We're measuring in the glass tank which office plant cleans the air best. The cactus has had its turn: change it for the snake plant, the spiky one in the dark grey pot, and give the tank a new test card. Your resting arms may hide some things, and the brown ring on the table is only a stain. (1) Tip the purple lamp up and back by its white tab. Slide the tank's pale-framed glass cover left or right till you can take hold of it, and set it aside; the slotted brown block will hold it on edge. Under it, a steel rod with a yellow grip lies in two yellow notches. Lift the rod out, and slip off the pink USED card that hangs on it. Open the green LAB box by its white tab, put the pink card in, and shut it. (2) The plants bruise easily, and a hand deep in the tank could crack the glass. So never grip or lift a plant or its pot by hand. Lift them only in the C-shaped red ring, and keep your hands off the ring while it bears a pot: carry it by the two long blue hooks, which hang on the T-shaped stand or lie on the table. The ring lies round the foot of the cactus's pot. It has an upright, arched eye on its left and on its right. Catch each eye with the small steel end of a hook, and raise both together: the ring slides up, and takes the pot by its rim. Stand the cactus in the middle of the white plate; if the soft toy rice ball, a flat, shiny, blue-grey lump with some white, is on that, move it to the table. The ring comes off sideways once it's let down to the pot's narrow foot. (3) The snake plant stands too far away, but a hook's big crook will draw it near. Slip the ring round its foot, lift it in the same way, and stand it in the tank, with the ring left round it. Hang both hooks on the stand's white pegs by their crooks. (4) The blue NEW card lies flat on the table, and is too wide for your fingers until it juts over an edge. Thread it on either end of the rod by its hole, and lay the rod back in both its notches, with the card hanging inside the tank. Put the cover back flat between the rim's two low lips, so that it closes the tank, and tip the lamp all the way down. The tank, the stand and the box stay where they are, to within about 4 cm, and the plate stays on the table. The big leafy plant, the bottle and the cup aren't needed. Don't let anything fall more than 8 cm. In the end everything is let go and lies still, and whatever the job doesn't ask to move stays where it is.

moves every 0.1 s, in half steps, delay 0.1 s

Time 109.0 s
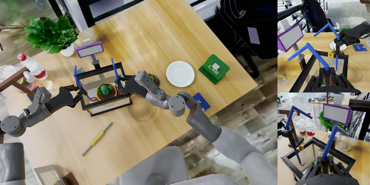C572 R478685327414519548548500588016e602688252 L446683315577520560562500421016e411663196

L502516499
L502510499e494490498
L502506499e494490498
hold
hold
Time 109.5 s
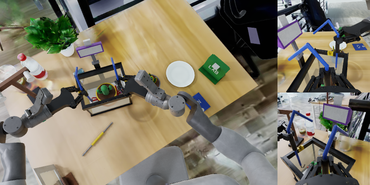C572 R478685327414519548548500588016e602688252 L447685315577520560561500421016e411662196

hold
R501522502 L500524500
R501546502 L498546499501498502490
R502558501 L501554498
R501550498 L503550497
R500544500 L502548499
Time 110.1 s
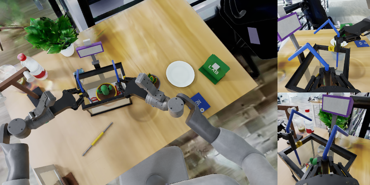C572 R478693328414518548548500587016e602689251 L446693315576520561562502422016e413665197

R500544500 L502548499
R499528498 L502528499
R499510498 L502508499
R492498512 L498500514
R488498528 L492500527
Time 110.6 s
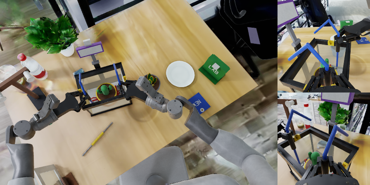C572 R478700328414519548548500587016e601689250 L446700315576520561562501422016e414668198

R486494535 L490498535e501500540
R487492538 L490498535e501498542
R493492525 L496498522
R497492510 L502500509
R498480499 L502490499
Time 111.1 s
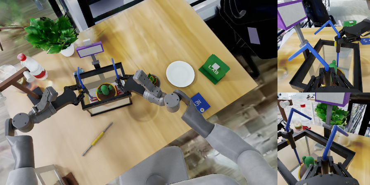C572 R476701335414519548548500588016e598688254 L444699322576520561562501422016e415668205

R499468498 L504476495
R500458500 L504464495
R502458501 L501466496
R499454502 L501466498
R499454502e493500502 L501464498
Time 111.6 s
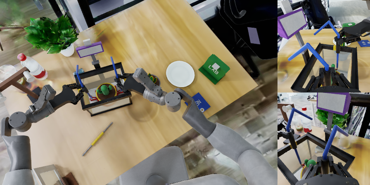C572 R476694334414520547548500588016e598688254 L444693321577520561562501422016e413666203

R501452504e491502502 L501462498e485474496
R499454502 L500462500e485472496
R498470499 L500480500
R498482501 L502492501
R498490501
